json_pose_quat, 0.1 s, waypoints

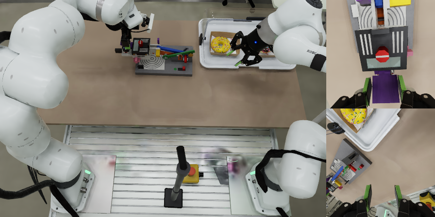R 405 -243 200, 6 42 -91, -72 -61 -33, 48. L 533 195 135, -1 2 -100, -100 3 1, 52. Camera -208 25 1051, 42 1 -91, 2 -100 0
{"right": {"position": [0.405, -0.243, 0.200], "rotation": [0.208, -0.896, 0.388, 0.059], "gripper": 0.048}, "left": {"position": [0.533, 0.195, 0.135], "rotation": [0.006, -0.695, 0.719, 0.011], "gripper": 0.052}}

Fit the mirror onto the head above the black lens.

{"right": {"position": [0.405, -0.244, 0.200], "rotation": [0.206, -0.897, 0.387, 0.058]}, "left": {"position": [0.533, 0.195, 0.134], "rotation": [0.005, -0.696, 0.718, 0.012], "gripper": 0.057}}
